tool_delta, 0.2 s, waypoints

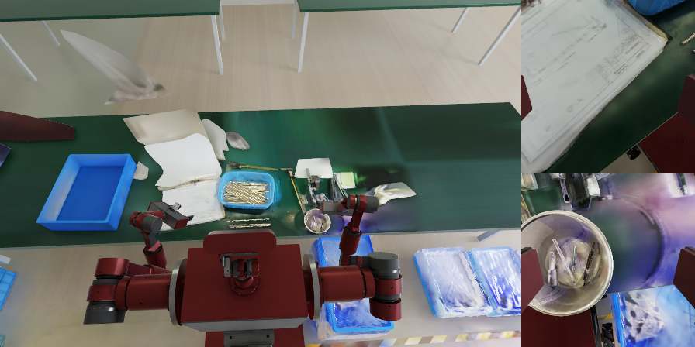R 337 1183 570, 2 95 30, 99 1 -10, 80. L -374 1157 560, 31 81 49, 84 0 -54, 92. Camera 1320, -1 83 56, 100 1 0

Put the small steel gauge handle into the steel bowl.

done
